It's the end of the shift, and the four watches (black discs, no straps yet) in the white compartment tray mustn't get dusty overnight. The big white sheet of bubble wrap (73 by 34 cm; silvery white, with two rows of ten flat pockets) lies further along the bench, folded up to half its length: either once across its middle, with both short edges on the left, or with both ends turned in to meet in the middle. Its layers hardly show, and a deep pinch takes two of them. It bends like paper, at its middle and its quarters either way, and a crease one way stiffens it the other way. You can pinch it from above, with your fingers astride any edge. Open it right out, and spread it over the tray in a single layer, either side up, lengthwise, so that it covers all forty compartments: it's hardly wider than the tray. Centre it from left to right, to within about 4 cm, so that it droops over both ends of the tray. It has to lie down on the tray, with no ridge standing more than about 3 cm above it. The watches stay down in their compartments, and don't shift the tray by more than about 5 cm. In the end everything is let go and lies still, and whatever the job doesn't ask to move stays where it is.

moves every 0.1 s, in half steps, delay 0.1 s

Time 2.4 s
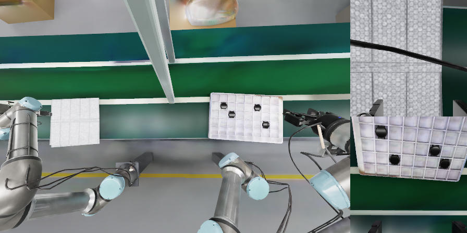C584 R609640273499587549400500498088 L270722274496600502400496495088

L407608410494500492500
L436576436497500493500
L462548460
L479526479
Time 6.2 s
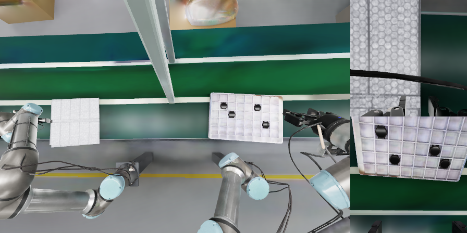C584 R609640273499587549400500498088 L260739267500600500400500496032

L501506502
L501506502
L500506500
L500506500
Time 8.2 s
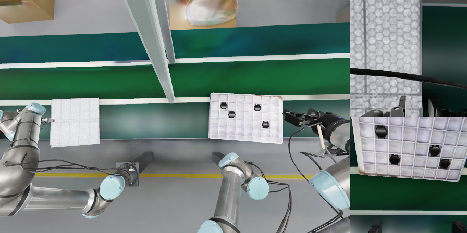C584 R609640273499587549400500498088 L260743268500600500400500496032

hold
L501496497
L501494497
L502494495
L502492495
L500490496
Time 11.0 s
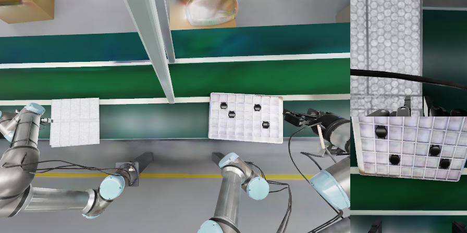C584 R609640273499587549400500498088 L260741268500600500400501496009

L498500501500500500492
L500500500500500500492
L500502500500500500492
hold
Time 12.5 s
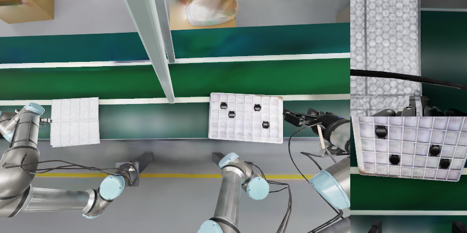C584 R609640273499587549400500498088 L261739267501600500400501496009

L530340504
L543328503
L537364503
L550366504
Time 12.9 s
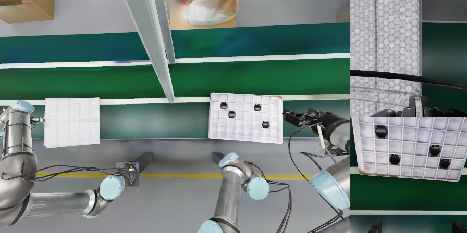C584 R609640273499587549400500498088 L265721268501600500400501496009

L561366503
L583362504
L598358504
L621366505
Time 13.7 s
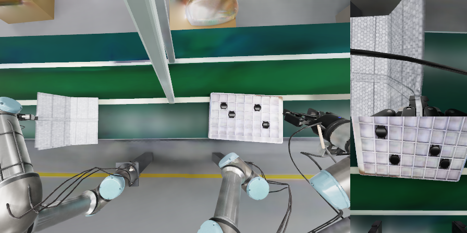C584 R609640273499587549400500498088 L287692269501600500400501496009

L633412504
L644404503
L651402505
L655400503
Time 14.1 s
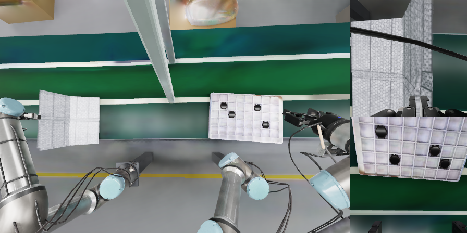C584 R609640273499587549400500498088 L302682270500600500400500496009

L619422501
L619422501
L622420502
L635414503
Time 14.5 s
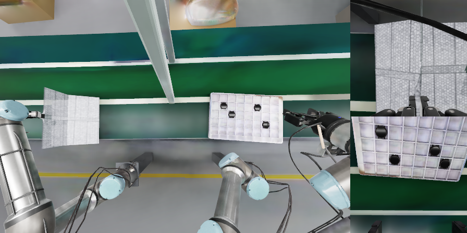C584 R609640273499587549400500498088 L318672270500600500400500496009

L646406503
L640410503
L631414503
L595434501
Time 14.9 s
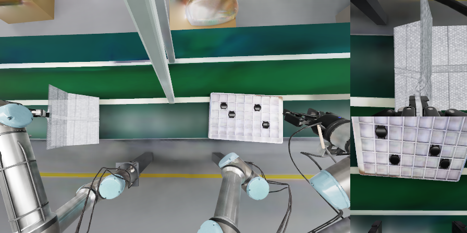C584 R609640273499587549400500498088 L335661271500600500400500496009

L564454500
L535472500
L517484499
L509490500
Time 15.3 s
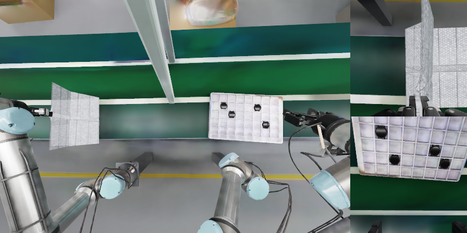C584 R609640273499587549400500498087 L342657271500600500400500496009

L504494500
hold
hold
hold
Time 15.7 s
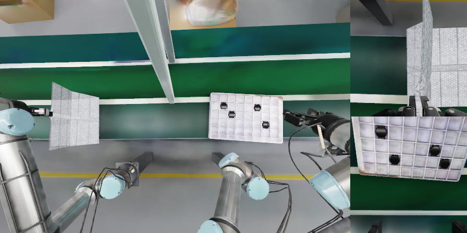C584 R609640273499587549400500498087 L343656271500600500400500496009

hold
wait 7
L511506504
L538518516
L581540534498502501492
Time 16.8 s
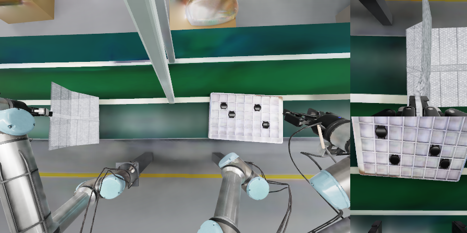C584 R609640273499587549400500498087 L343656271500600500400500496009

L634564549500504500492
L687590556501506502492
L734612553501508502492
L694592538
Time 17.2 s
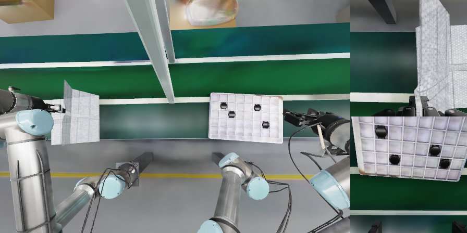C584 R609640273499587549400500498087 L360665277500600500400500498009

L718606523
L736618499500506500492
L690594494
L712608473500506500492
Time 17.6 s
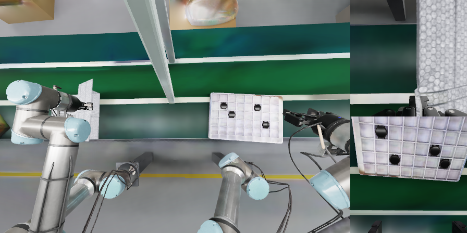C584 R609640273499587549400500498087 L387678280500600500400500501009

L717616451500506500492
L673592455
L677600436502506499492
L667598423
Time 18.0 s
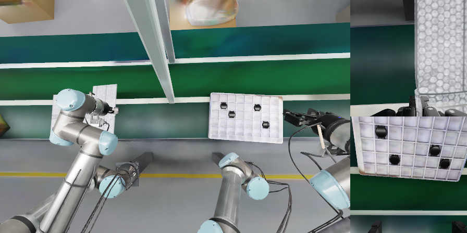C584 R609640273499587549400500498087 L410691275500600500400500503009

L658598414502506499492
L640590415
L604570429
L568546452
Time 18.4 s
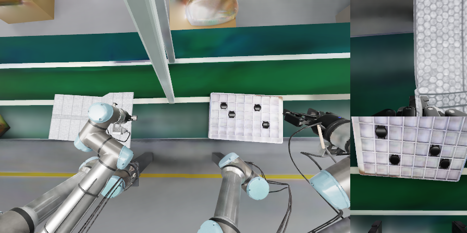C584 R609640273499587549400500498087 L428702266500600500400500505009

L538526472
L519512485
L510504493
L505500498
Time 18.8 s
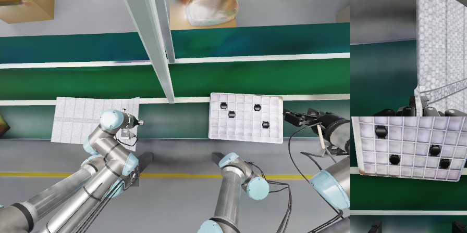C584 R609640273499587549400500498087 L433705262500600500400500506009

hold
hold
hold
L503510503
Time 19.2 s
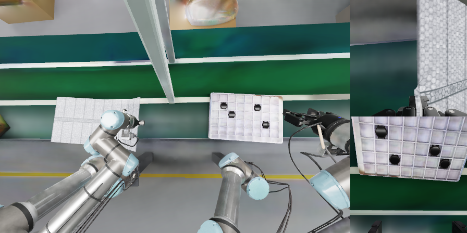C584 R609640273499587549400500498087 L433705262500600500400500506009

L514538507
L529578511
L542622512
L550656508
L548676500
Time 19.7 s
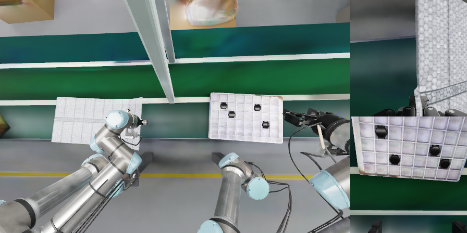C584 R609640273499587549400500498087 L437715264500600501400500506009

L542676492
L532660483
L520624482
L511582486
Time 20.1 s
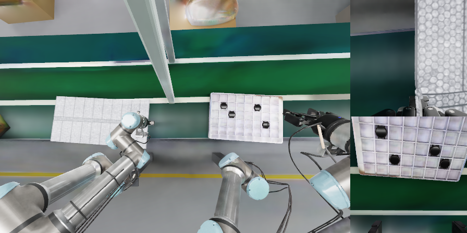C584 R609640273499587549400500498087 L442735263500600501400500506009

L505548491
L502526495
L501514497
L499508498
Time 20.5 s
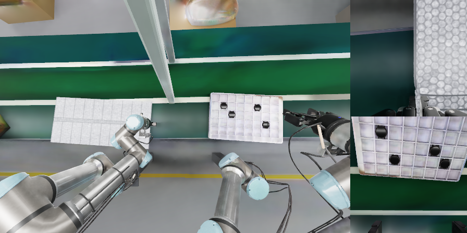C584 R609640273499587549400500498087 L443741262500600501400500506009

L499504498
hold
hold
hold
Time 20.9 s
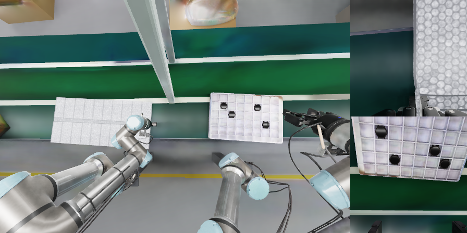C584 R609640273499587549400500498087 L443742262500600500400500506009

hold
L500496500500500500540
L501496502500500500540
L501494502500500500540
L501492502500500500540
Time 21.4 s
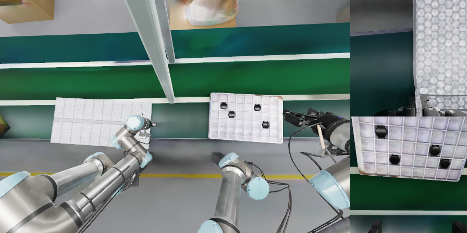C584 R609640273499587549400500498087 L443742261500600500400500506018

L501478502500500500540
L501462502500500500527
L501424502500500500513
L501390502500500500511
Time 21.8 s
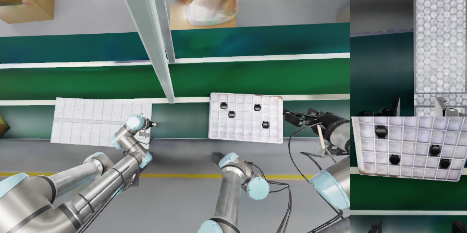C584 R609640273499587549400500498087 L443738261500600500400500506056

L501364502
L500346500
L498350501
L497356499
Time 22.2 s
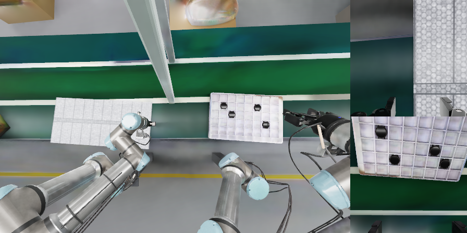C584 R609640273499587549400500498087 L443722262500600500400500506060

L497394499
L497430499
L500462500
L500482500
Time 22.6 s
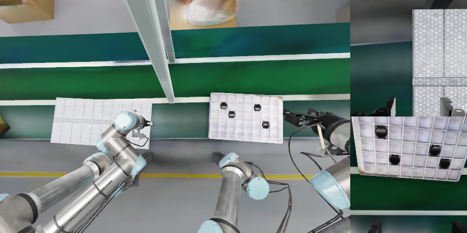C584 R609640273499587549400500498087 L443710261500600500400500506060

L501492502
hold
L501506502
L500508500
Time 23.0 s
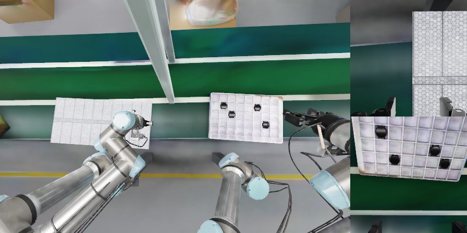C584 R609640273499587549400500498087 L443708262500600500400500506060

L500508500
L500508500
L499506498
L499504498
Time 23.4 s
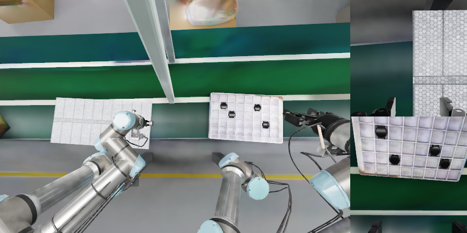C584 R609640273499587549400500498087 L443709262500600500400500506060

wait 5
L498498505
L489496520
L472496541
L450498569
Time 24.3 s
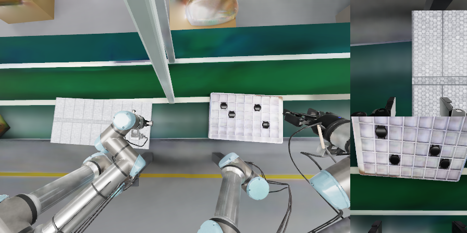C584 R609640273499587549400500498087 L442709263500600500400500506060

L423500596
L393502623
L358506643
L318512656
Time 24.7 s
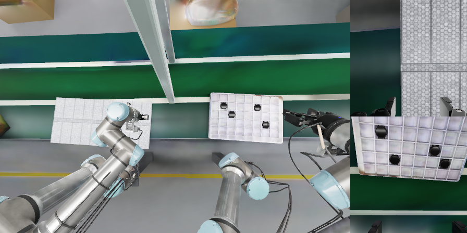C584 R609640273499587549400500498087 L433709274500600500400500506060

L277518662
L315518625
L282524620
L245532610
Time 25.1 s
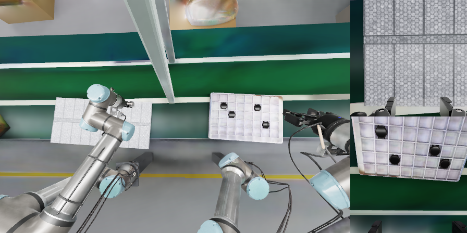C584 R609640273499587549400500498087 L409711292500600500400500505060

L291528585
L243538578
L306530552
L254540543
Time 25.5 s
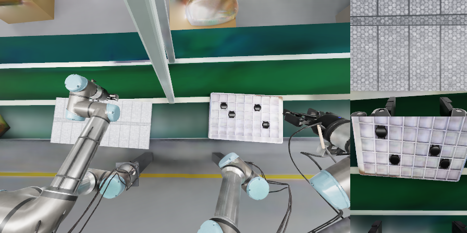C584 R609640273499587549400500498087 L382715303500600500400500505060

L202552524
L250544514
L206556489
L280544485
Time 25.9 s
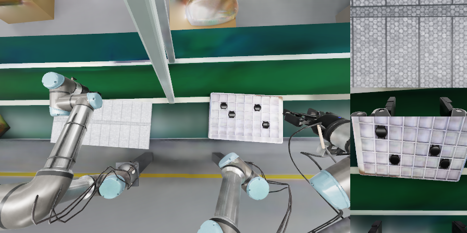C584 R609640273499587549400500498087 L351720306500600500400500506060

L241556461
L305542465
L259556437
L229566409
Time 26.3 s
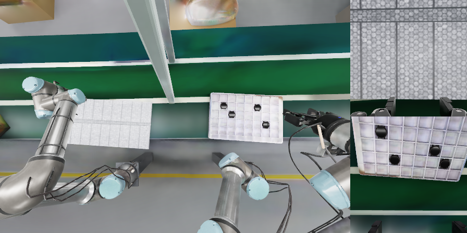C584 R609640273499587549400500498087 L323726302500600500400500506060

L277554418
L259562393
L262566375
L315552396
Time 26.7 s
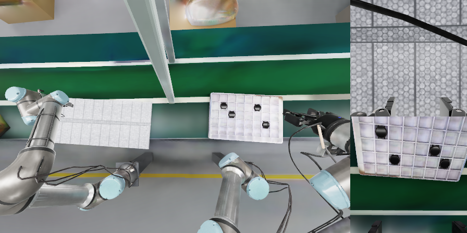C584 R609640273499587549400500498087 L294733291500600500400500506060

L317556385
L337552385
L354548390
L385540409
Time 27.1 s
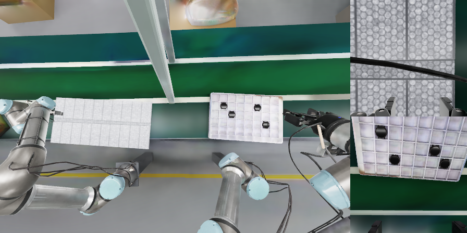C584 R609640273499587549400500498087 L273739277500600500400500505060

L421528437
L452516462
L474510481
L487504491
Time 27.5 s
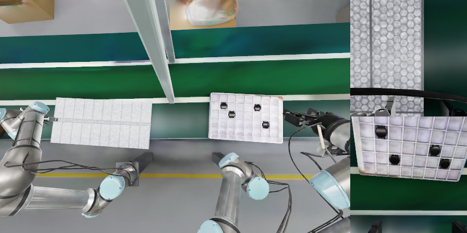C584 R609640273499587549400500498087 L264742270500600500400500505060

L493504494
L495502498
hold
hold
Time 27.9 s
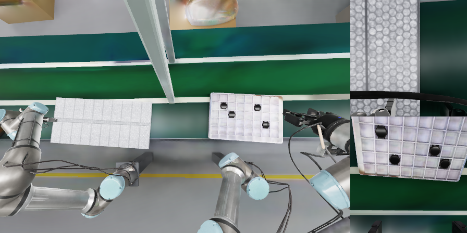C584 R609640273499587549400500498087 L263743269500600500400500506060

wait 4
R497502503
R489510509497500503500
R475520522494500507500
R455536538489500509500
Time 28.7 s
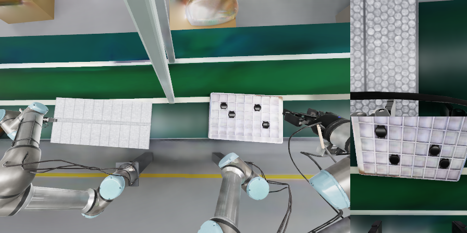C584 R609640274498588548400499498087 L263743269500600500400500506060

R432552553486500513500
R404570565481500515500
R375588574476500515500
R344604577473500514500
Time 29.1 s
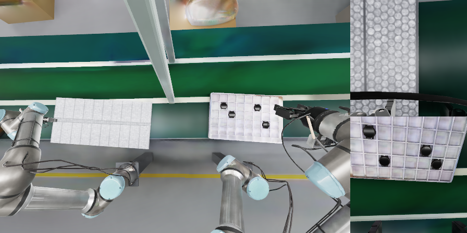C584 R600647281493590543400494498087 L263743269500600500400500506060

R314620575471500513500
R282634567469500509500
R323608546476500506500
R304616531477502502500
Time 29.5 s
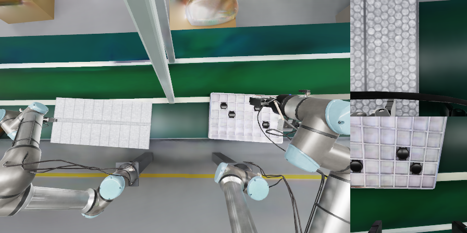C584 R578661290488594532401488499087 L263743269500600500400500506060

R283626514477502497500
R325602506481502497500
R296618491482502495500
R278628468483502492500
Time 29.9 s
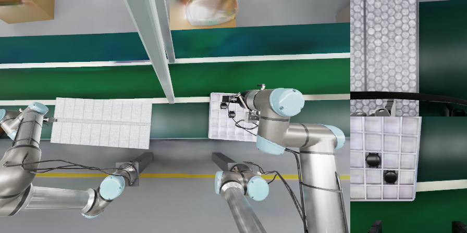C584 R555674292489597523401488501087 L263743269500600500400500506060

R320604469486502493500
R302616449488502492500
R293624429489502490500
R336600438492500493500
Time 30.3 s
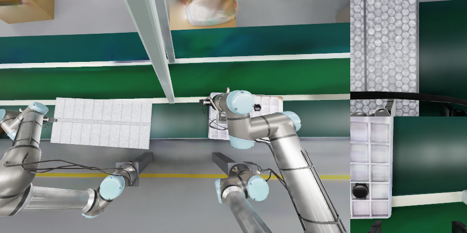C584 R531687288492598518400491502087 L263743269500600500400500506060

R328608419493500490500
R331608407495500489500
R332610394497500488500
R343606391500502489500
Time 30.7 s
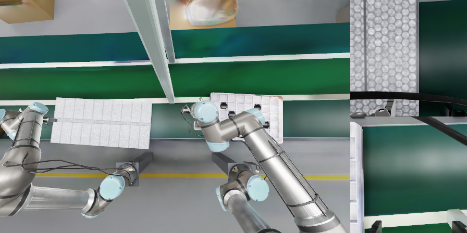C584 R510700278496599515400496502087 L263743269500600500400500506060

R370592401500502491500
R406570422501500493500
R441546446
R466526469
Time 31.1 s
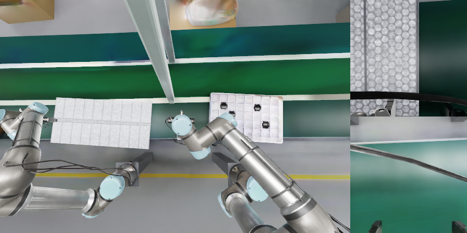C584 R495710267499599515400499503087 L263743269500600500400500506060

R484514483
R492508493
R496504495
R499504498
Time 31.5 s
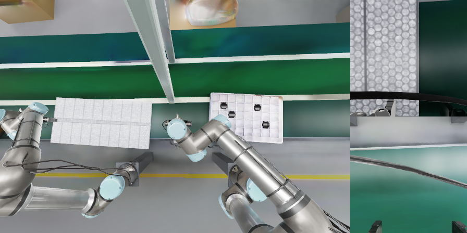C584 R493712265500599515400500502087 L263743269500600500400500506060

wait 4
R486504502
R449518508496502500500
R394542513490502502500
R335572513486502502500
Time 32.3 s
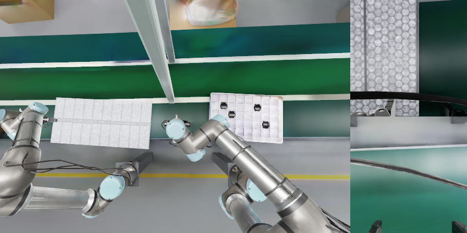C584 R490714265500599514400500503087 L263743269500600500400500506060

R287608504481502502500
R322594499486502502500
R307616486483502501500
R310628473482502499500
